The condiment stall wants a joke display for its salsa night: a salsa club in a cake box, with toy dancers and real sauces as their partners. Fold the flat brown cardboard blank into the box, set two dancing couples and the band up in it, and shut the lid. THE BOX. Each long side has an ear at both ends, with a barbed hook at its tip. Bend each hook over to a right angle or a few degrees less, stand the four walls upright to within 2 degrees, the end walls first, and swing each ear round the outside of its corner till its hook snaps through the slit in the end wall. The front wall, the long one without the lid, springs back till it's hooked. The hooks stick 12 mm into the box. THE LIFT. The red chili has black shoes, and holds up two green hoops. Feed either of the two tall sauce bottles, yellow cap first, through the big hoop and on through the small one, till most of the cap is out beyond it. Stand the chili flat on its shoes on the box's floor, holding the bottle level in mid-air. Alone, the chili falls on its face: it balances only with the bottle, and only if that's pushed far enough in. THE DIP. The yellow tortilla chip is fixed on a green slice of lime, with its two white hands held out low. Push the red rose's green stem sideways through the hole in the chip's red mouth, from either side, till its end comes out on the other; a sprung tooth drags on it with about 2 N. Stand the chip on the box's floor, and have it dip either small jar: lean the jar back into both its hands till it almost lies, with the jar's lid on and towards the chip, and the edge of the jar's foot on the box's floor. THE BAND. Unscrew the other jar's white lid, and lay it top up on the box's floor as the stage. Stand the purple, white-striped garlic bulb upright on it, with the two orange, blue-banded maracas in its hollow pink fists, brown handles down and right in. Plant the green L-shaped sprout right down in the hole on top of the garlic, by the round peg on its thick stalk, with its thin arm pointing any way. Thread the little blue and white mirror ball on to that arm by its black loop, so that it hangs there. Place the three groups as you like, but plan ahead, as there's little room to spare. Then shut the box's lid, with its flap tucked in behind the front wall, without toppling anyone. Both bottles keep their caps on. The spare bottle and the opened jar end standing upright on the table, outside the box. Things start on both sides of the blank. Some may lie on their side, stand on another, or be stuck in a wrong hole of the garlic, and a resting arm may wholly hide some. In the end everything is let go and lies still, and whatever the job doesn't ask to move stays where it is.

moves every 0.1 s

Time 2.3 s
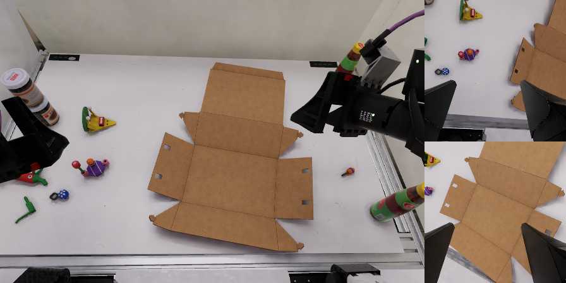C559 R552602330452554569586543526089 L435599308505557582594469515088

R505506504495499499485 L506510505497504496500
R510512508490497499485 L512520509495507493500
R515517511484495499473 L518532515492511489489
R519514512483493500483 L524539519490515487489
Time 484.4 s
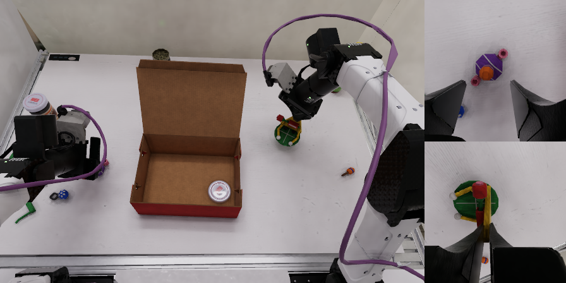C559 R563647359477595522551492586007 L428660326508579560599499488062

R502522480488500500494
R501522479488500500494
R501522480488500500494
R502522479488500500494
R502522480488500500494
R501522480488500500494
R501522480488500500494
R501522480488500500494
R502522480488500500494
R502522480488500500494
R501521480488500500494
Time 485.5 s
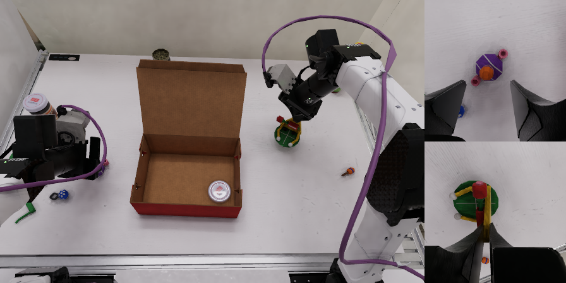C559 R563648358477595521551493586007 L428660326508579561599499488062

R501519481489500500494
R501518482489500500494
R501518481489500500494
R501517482489500500494
R501517482489500500494
R501517482490500500494
R501516482490500500494
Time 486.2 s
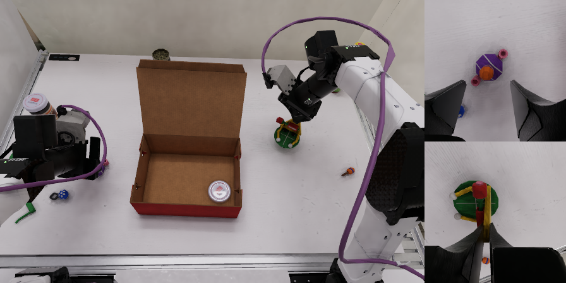C559 R563649358478595520551494586007 L428660326508579561599499488062

R501516482490500500494
R501515483490500500494
R501515483490500500494
R501515483490500500494
R501515483490500500494
R501515483490500500494
R501514484491500500494
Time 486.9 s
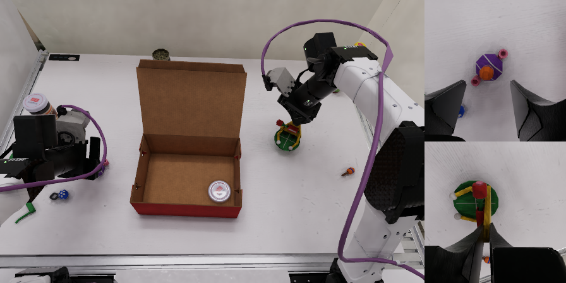C559 R563651356478596516551497586007 L428660326508579561599499488062

R501510487493500500494
R500505492496500501494
R500501497
R500501498
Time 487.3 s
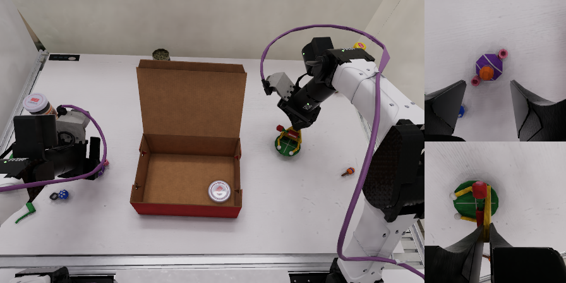C559 R563653354478597512551500586007 L428660326508579561599499488062

R499501498
R499501498
R499501498
R499501498
R499501498
R499500498
R498500499
R498500499
R498499500
R498499500
R498499500
R498499500
R498499500
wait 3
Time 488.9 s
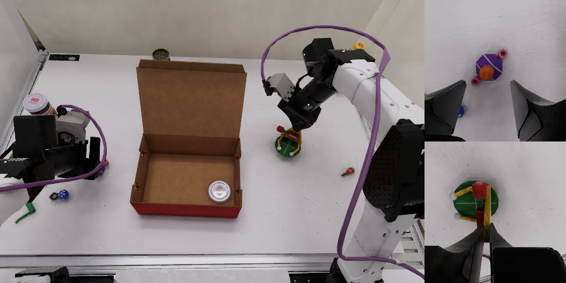C559 R563653354478597512551501586007 L428660326508579561599499488062

hold
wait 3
R499504501501499500494
R499508501
R499510501502499500494
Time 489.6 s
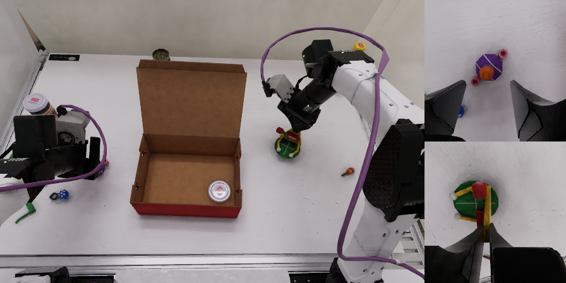C559 R563654353477597510551503586007 L428660326508579561599499488062

R499510503503499500494
R499508506505499501494
R498505507505499501494
R499502508505499501494
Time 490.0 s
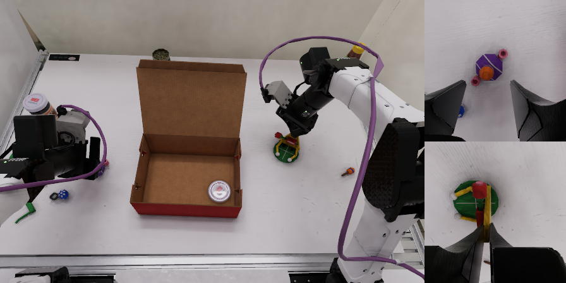C559 R563658352477597509550503586007 L428660326508579561599499488062

R499499508505499500494
R499500507505499500494
R499501505504499500494
R499500505504500500494
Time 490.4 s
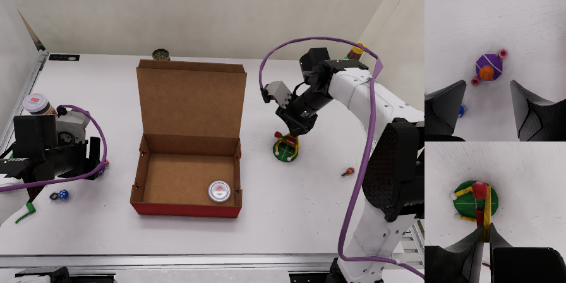C559 R563659353477597511550502587007 L428660326508579561599499488062

R499500505503500500494
R500500505503500500494
R499500505503500500494
R499500505503500500494
R500500505503500500494
R500500505503500500494
R499500505503500500494
R499500505503500500494
R499500505503500500494
R499500505503500500494
R500500505503500500494
R500500505503500500494
R500499503503500500494
R500499502503500500494
R501498501503500500494
R501498500
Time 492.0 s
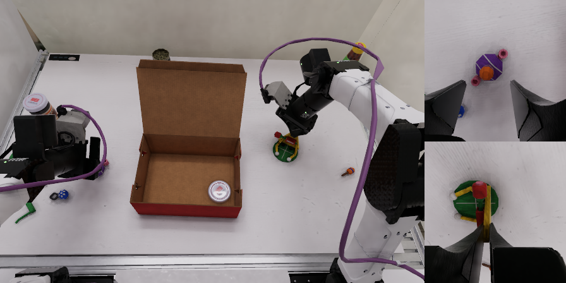C559 R563659352477597512550501587007 L428660326508579561599499488062

R501498500502500500524
R501498500502500500524
R501498500502500500522
R501495501
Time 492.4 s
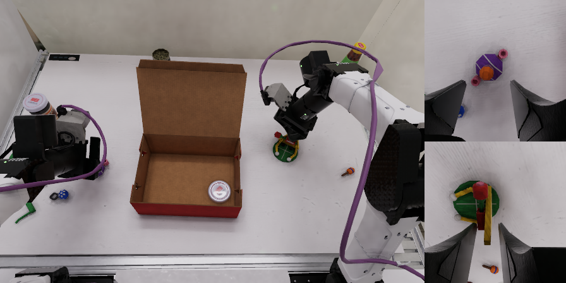C559 R563660352477597512550501587030 L428660326508579561599499488062

R501494502
R501493502
R501493501
R499488501
R497484501
R495475502
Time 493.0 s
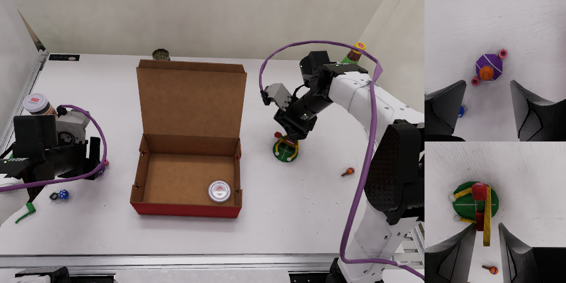C559 R563660352477596512550501587030 L428660326508579561599499488062

R493466503
R491456505
R491453505
R491460501
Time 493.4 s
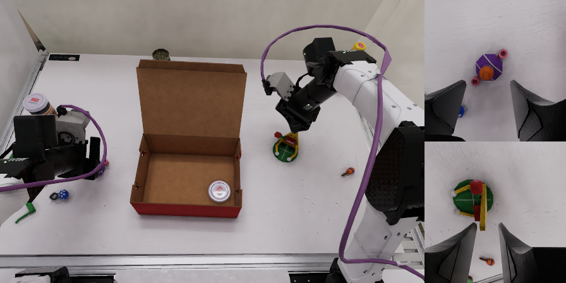C559 R562651355476596515549498587030 L428660326508579561599499488062

R492468497
R494480494
R496487494497501499500
R496492496
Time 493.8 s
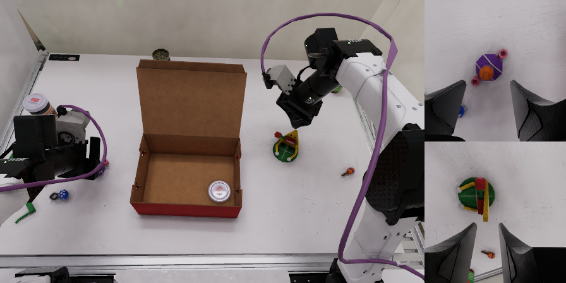C559 R561646354476596514549499587030 L428660326508579561599499488062

R496492498
R496493500
R497494500
R497494501
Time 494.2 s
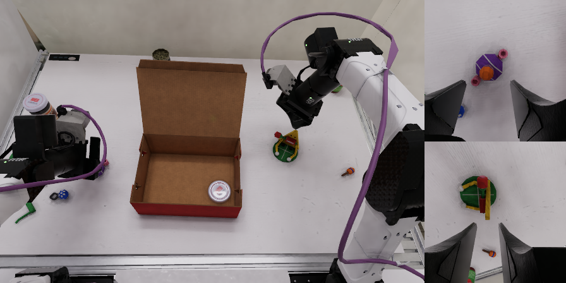C559 R561646354476596513549500587030 L428660326508579561599499488062

R497494501
R496494501
R497494501
R497494501
R497494501
R497494501
R497494501
R497495501
R498497501
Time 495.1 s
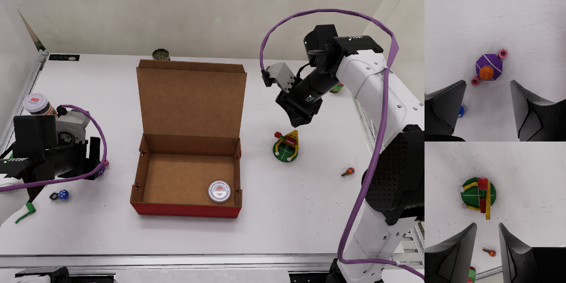C559 R560644354476596514549499587030 L428660326508579561599499488062

hold
hold
hold
hold
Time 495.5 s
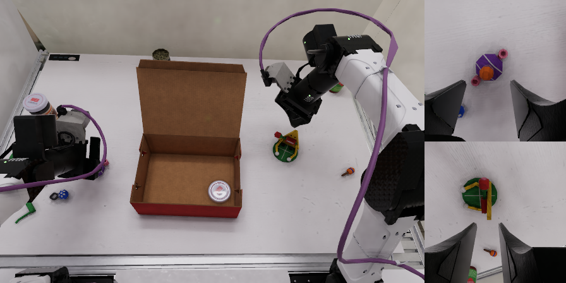C559 R560644354476596514549500587030 L428660326508579561599499488062

hold
hold
hold
hold
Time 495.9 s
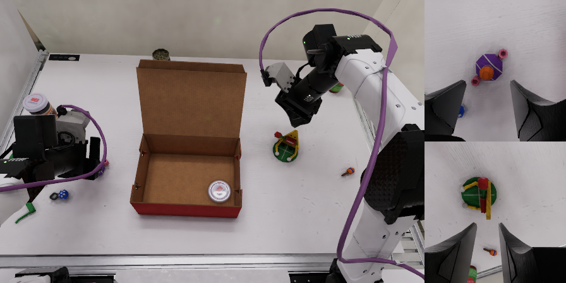C559 R560644354477596514550500587030 L428660326508579561599499488062

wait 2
L500509503499500500500
L500515505498500500500
L500516506
L500517506
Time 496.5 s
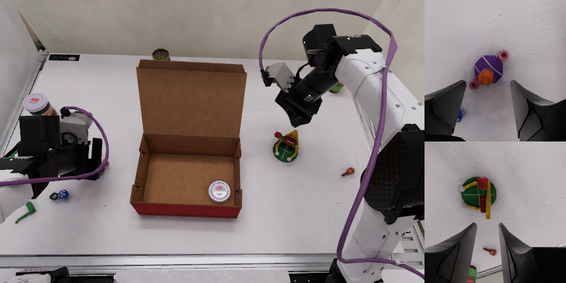C559 R560644354477596514550500587030 L428664326509581558599498488062

L500513507500500501500
L500512508
L500509506
L500508505
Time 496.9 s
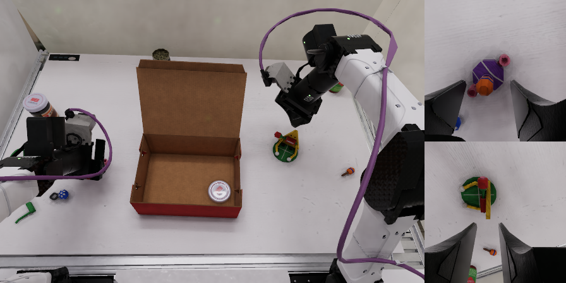C559 R560644354477596514550500587030 L428667328508581558599499488062

L500507505
L501507505
L501509505
L501509505
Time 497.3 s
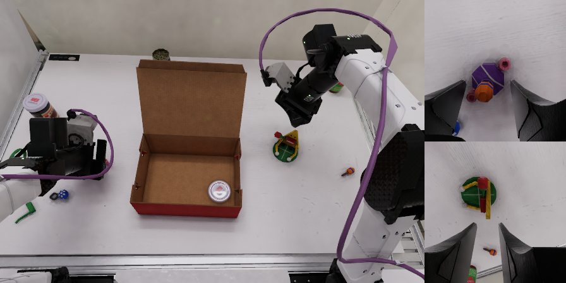C559 R560644354477596514550500587030 L429669329508581558599499488062

L500508504
L500505503
L500503502
L500501502
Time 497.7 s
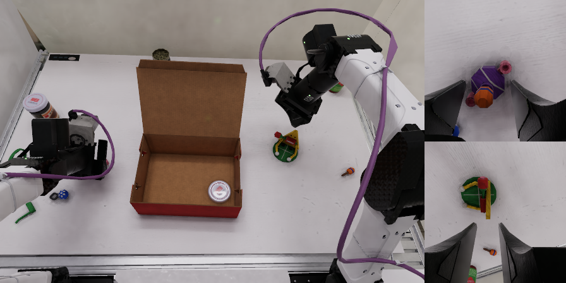C559 R560644354477596514550500587030 L429670329508581558599499488062

L500502501
L500502500
L500502500
L500502500
L500502500
L500502500
L500502500
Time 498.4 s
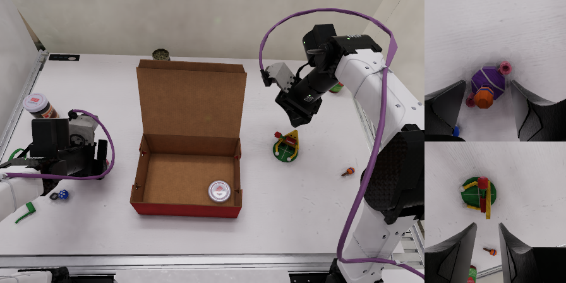C559 R560644354477596514550500587030 L429670329508581559599499488062

hold
hold
hold
hold
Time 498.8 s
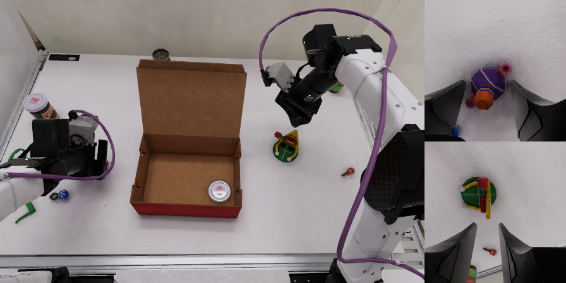C559 R560644354477596514550500587030 L429671329508581559599499488062

L500500500499500500460
L500501500499500500460
L500500500499500500460
L500500500499500500460
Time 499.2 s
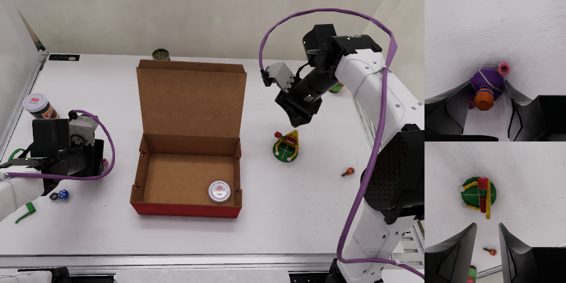C559 R560644354477596514550500587030 L428671329508581558599499488042

L500500500499500500460
L500500500499500500460
hold
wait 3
L501488500
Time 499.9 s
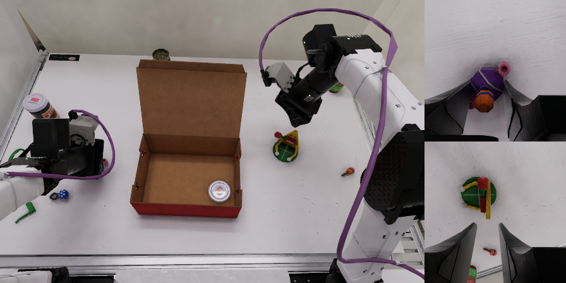C559 R560644354477596514550500587030 L428671330508581558599499488042

L500476499
L500471499
L500467501
L500473501504500500490
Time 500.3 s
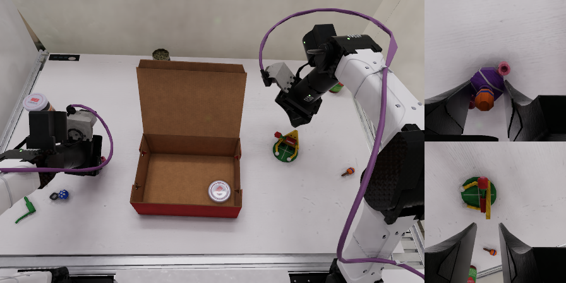C559 R560644354477596514550500587030 L429666329508583556599499488042

L500481500503500500490
L500487500
L500488502503500500490
L500487504504500500490
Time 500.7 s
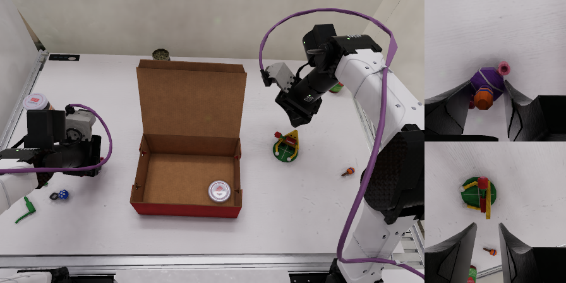C559 R560644354477596514550500587030 L429665328508584554599499488042

L500486505505500500490
L500486506505500500490
L500486506505500500490
L500486506505500500490
L500486506505500500490
L500486506505500500490
L500487506505500500490
L500489504504500500490
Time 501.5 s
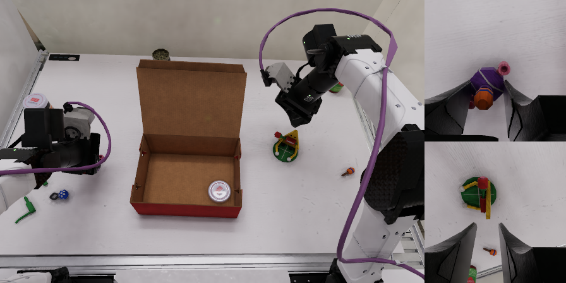C559 R560644354477596514550500587030 L429663329508582557599499488042

L500495502
hold
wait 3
L504487498500503500490
L507473496500506500490
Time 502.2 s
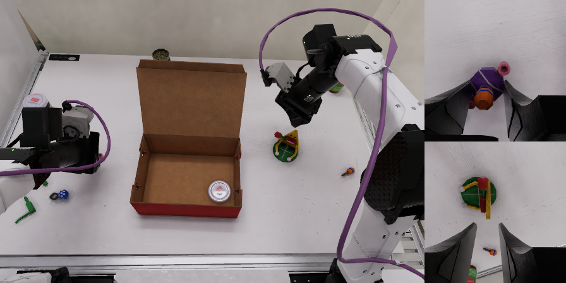C559 R560644354477596514550500587030 L429661329508582557599499488042

L517466490500514501490
L525467485500521502490
L532477478498527503490
L535485474495530503490
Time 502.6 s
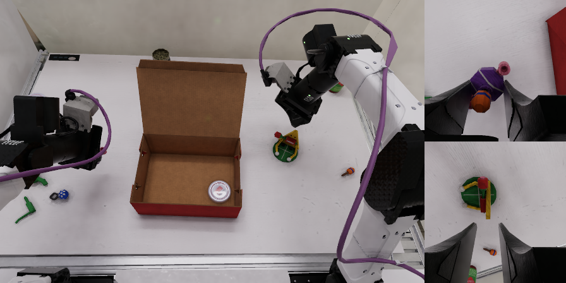C559 R560644354477596514550500587030 L435649327515580559596502473042

L535487476495531503490
L536485478496531502490
L537485481496531502490
L537486482496532502490
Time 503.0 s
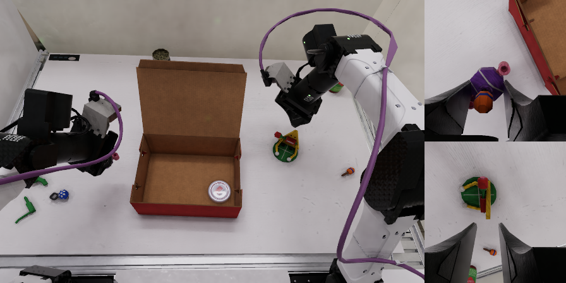C559 R560644354477596514550500587030 L445644322527581551585504448042

L538488483496532501490
L538492484495532501490
L538497485494532501490
L539500486494532502490
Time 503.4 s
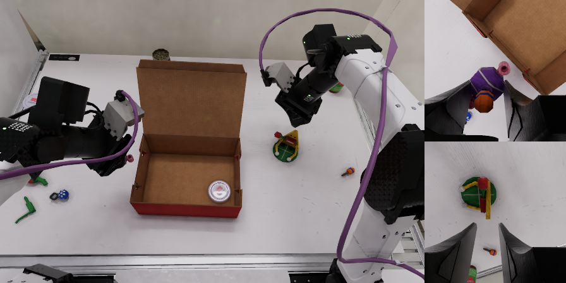C559 R560644354477596514550500587030 L455638319539582541567506426042

L540500487494532501490
L541500488494532501490
L542501488494532500490
L542502488495532500490
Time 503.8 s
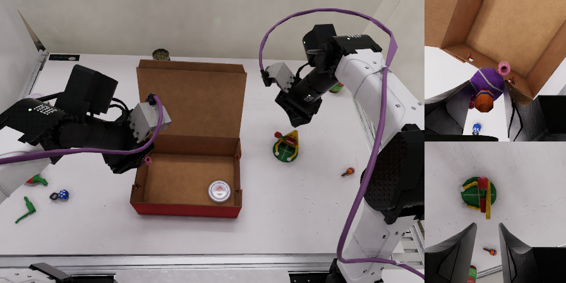C559 R560644354477596514550500587030 L467636318547584528544505410042

L543504487494532499490
L543505487494532499490
L544506487494532498490
L544507486494532498490
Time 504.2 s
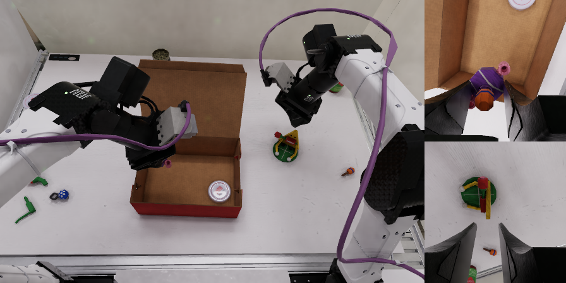C559 R560644354477596514550500587030 L479635317552585512517504402042

L545509485494532498490
L546509484494532498490
L547511483494532498490
L546512481494532497490
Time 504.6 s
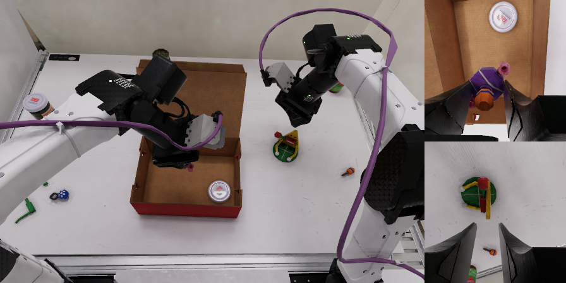C559 R560644354477596514550500587030 L493636316553584497489504401042

L544513480494530497490
L538513480493527497490
L532512481493524498490
L520510484493517498490
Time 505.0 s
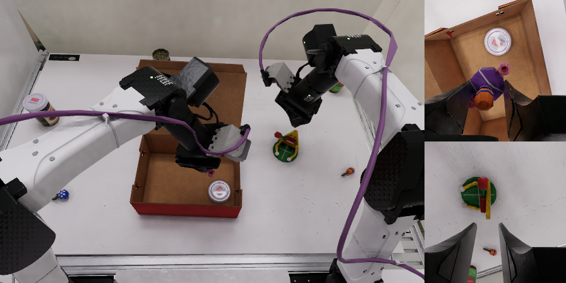C559 R560644354477596514550500587030 L504638315552584484466504406042

L515510484493514499490
L512510484493513499490
L514509485493512499490
L515510484493512499490
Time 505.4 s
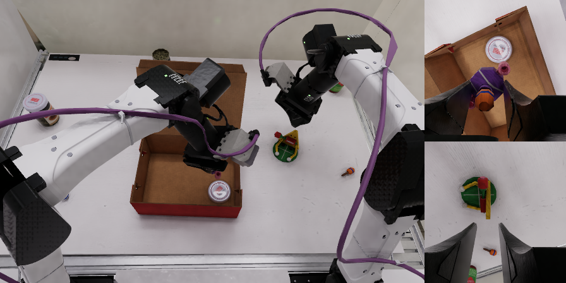C559 R560644354477596514550500587030 L508638314551584480457504410042

L512511484492510499490
L508510485492508499490
L507509486493508499490
L508509486493508499490
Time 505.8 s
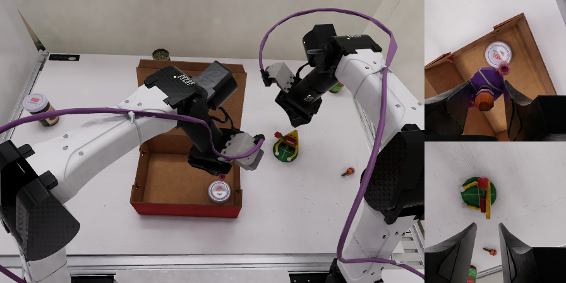C559 R560644354477596514550500587030 L510639313550583477453504412042

L510509486493509499490
L509510486492508500490
L505510487492506500490
L502509487492504500490
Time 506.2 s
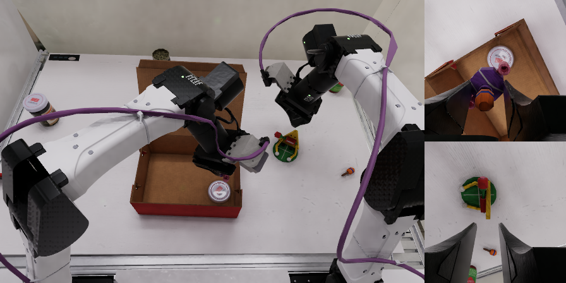C559 R560644354477596514550500587030 L513639313550583475449505414042

L500508487492504500490
L500508487492504500490
L500508488492504500490
L501508488493503500490
L501508488493503500490
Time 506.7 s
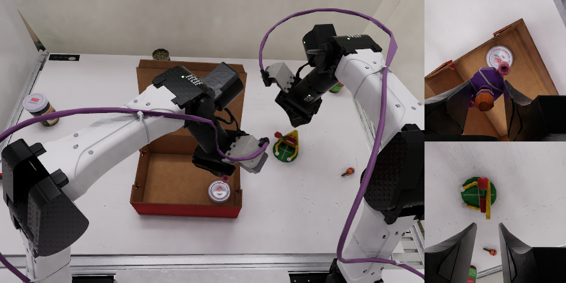C559 R560644354477596514550500587030 L513639313549583475449504414042

L501508489493503500490
L501508489493503500490
L501508489493503500490
L501508489493503500490
L501508489493503500490
L501508490493503500490
L500507492494502500490
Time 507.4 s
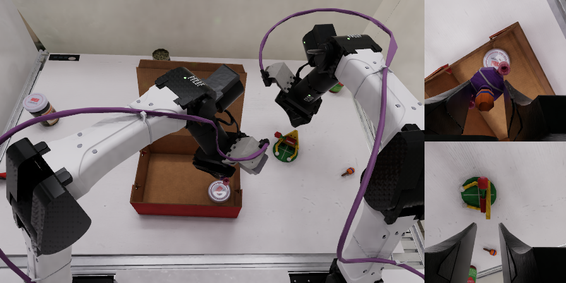C559 R560644354477596514550500587030 L513641311549582471448501415042

L500504494496501500490
L499501496
L499500497
L499501497
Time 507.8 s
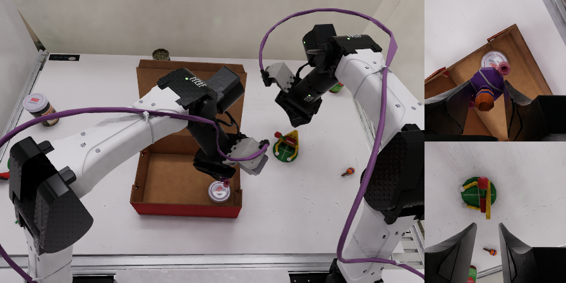C559 R560644354477596514550500587030 L513641310549581469447500415042

L499501497
L499501498
L499501497
L499501498
L499501498
L498501498
L499501498
L499507497
L500514497
L500524497
L501529499
L503530501
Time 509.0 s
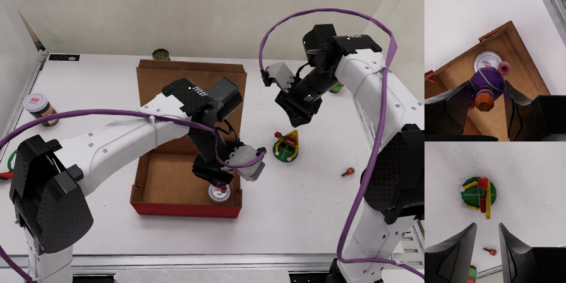C559 R560644354477596514550500587030 L512648309547582467447496415042

L505529503503500498490
L505520503503500497490
L505519504503500497490
L505517505503500497490
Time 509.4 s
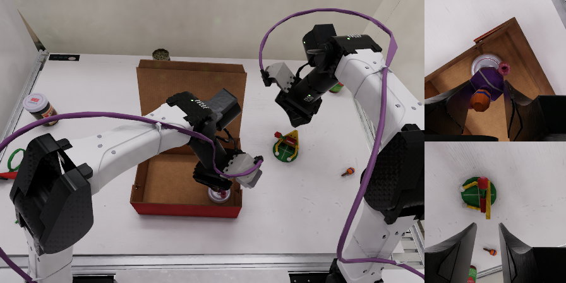C559 R560644354477596514550500587030 L513655309547582467447497416042

L503515504
L502514503
L502514503
L502514502
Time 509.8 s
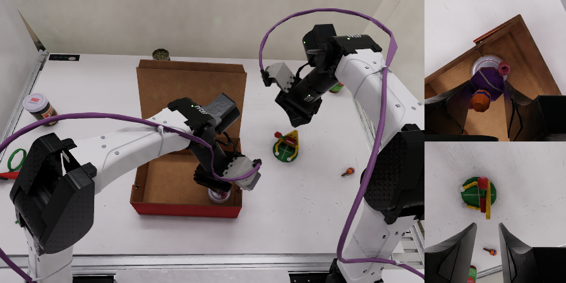C559 R560644354477596514550500587030 L513658309548582468446499416042

L501512502
L501513502
L500514501
L500515501
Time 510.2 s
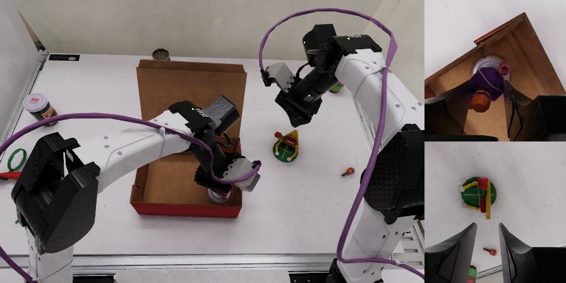C559 R560644354477596514550500587030 L513661309549581469446500416042

L499513500
L500510501
L500507501
L500506501
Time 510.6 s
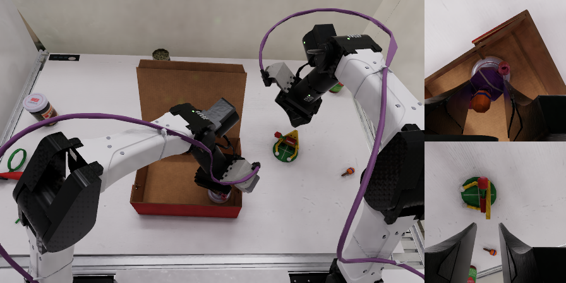C559 R560644354477596514550500587030 L513662310549581469446500416042

L499506500
L499506500
L499506500
L499506500
L499506500
L499506500
L499506499
L498505499
L499503500
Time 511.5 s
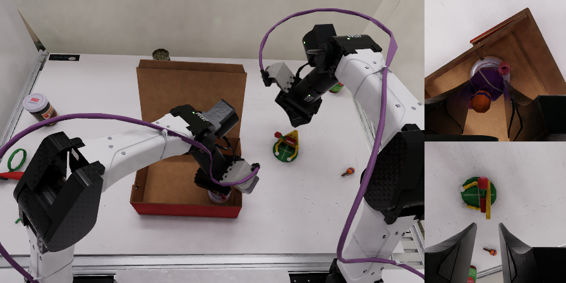C559 R560644354477596514550500587030 L513663309549581469446500416042

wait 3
L500503501
L500505501
L499507500
L499508500
